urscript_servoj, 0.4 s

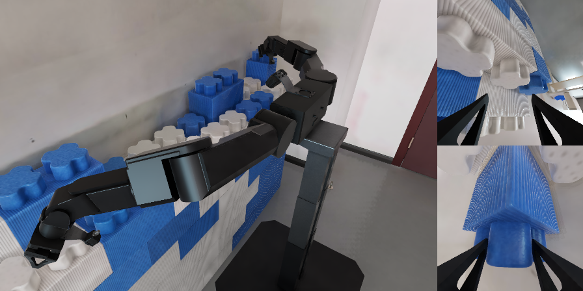R joints -89 60 81 -30 99 12 -51, 514 -777 1084, 48 -49 -73, 69 72 -2, 67. L joints 5 -105 -33 67 -61 -12 39, 317 778 1037, 38 38 -84, -69 72 1, 66. Camera -274 885 1640, 47 -68 -56, -82 -57 0
servoj([-1.5587, 1.0546, 1.4165, -0.5321, 1.7321, 0.2147, -0.8889]) # right
rq_move(85) # right
servoj([0.0829, -1.8302, -0.5731, 1.1688, -1.0630, -0.2169, 0.6788]) # left
rq_move(86) # left

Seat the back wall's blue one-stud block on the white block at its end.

servoj([-1.5678, 1.0617, 1.4142, -0.5457, 1.7322, 0.2195, -0.8837]) # right
rq_move(82) # right
rq_move(82) # left
